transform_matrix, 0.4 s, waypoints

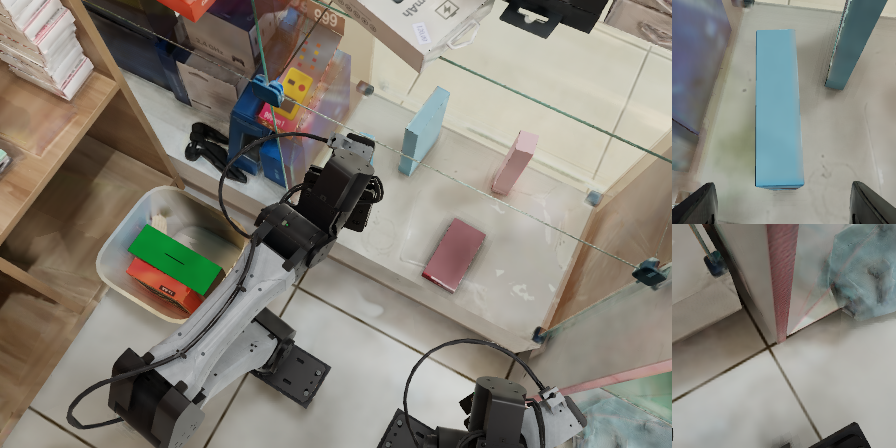R 92 -215 171, 53 -27 -81, -45 -90 1, 98. L 272 175 198, 68 14 -72, 20 -98 -1, 57. Camera -73 -11 1065, 30 18 -94, 51 -86 0
right matrix: 0.725 -0.446 0.526 0.092 -0.355 -0.895 -0.270 -0.215 0.591 0.009 -0.807 0.171; gripper: 0.098
left matrix: 0.702 0.196 0.685 0.272 0.136 -0.981 0.141 0.175 0.699 -0.006 -0.715 0.198; gripper: 0.057

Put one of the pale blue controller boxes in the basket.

right matrix: 0.726 -0.445 0.524 0.092 -0.354 -0.895 -0.270 -0.215 0.590 0.011 -0.808 0.171
left matrix: 0.708 0.206 0.676 0.280 0.143 -0.979 0.149 0.179 0.692 -0.009 -0.722 0.178; gripper: 0.056
